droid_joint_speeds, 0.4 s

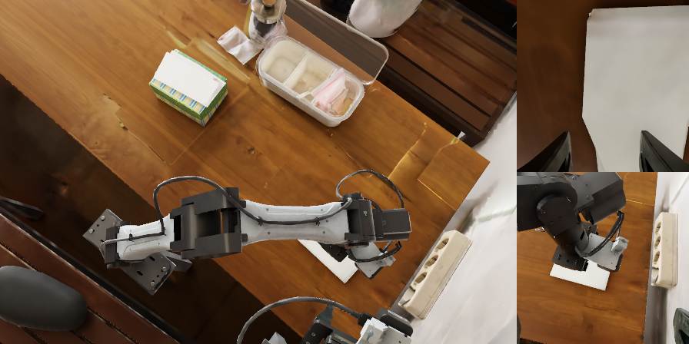R joints 11 42 74 -77 0 0, 169 -197 319, 69 15 -71, 20 -98 -1, 98. L joints -49 134 111 -62 1 48, 310 -127 41, 5 -7 -100, -99 13 -6, 45. Camera 125 -40 972, 20 15 -97, 61 -79 0

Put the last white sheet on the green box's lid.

[0.00, 0.00, 0.00, 0.00, 0.00, 0.00, 0.00, -0.02, 0.08, 0.04, 0.03, 0.00, -0.02, 0.53]
